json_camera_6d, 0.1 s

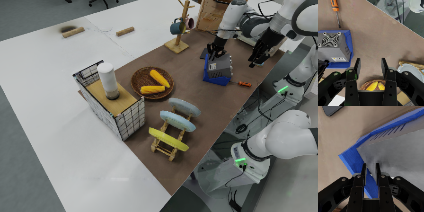R 369 -333 1005, -9 55 83, 76 58 -30, 20. L 454 -214 707, -11 53 84, -26 80 -54, 45. Camera 743, 8 -55 -83
{"right": {"position": [0.369, -0.333, 1.005], "rotation": [0.643, -0.605, 0.470, 0.761, 0.577, -0.298], "gripper": 0.020}, "left": {"position": [0.454, -0.214, 0.707], "rotation": [0.959, 0.280, -0.049, -0.262, 0.801, -0.539], "gripper": 0.045}}

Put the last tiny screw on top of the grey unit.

{"right": {"position": [0.370, -0.333, 1.003], "rotation": [0.642, -0.609, 0.467, 0.762, 0.577, -0.294], "gripper": 0.019}, "left": {"position": [0.454, -0.215, 0.707], "rotation": [0.959, 0.280, -0.051, -0.262, 0.800, -0.540], "gripper": 0.045}}
